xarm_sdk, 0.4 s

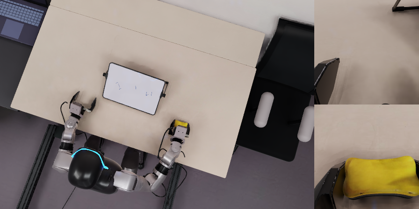R 314 -302 14, 86 2 -51, 2 -100 -1, 65. L 304 197 31, 97 -9 -24, -10 -99 -4, 86. Camera 191 -213 1499, 12 4 -99, 29 -96 0
right.set_servo_cartesian([313.7, -301.6, 14.3, -179.3, -59.2, 0.5])
right.set_gripper_position(642)
left.set_servo_cartesian([303.6, 197.5, 30.7, -171.4, -75.7, -14.3])
left.set_gripper_position(850)

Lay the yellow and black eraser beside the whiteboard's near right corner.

right.set_servo_cartesian([310.7, -297.1, 38.5, -179.3, -59.3, 0.3])
right.set_gripper_position(492)
left.set_servo_cartesian([303.6, 197.5, 30.8, -171.4, -75.7, -14.3])
